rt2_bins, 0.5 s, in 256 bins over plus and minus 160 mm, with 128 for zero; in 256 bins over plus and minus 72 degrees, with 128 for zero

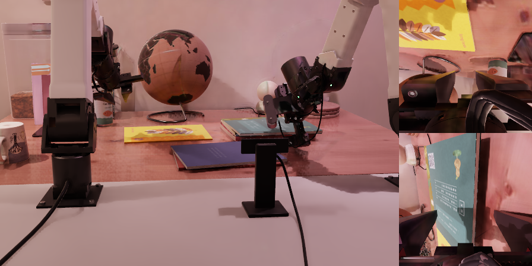R 387 -166 44, 80 6 -60, -60 -7 -80, 87. L 489 268 102, 70 -19 -69, 10 98 -17, 30. Camera -699 153 296, 97 -8 -24, -9 -100 0

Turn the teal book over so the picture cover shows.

0 128 128 127 128 128 128 0 128 128 128 128 128 128 171
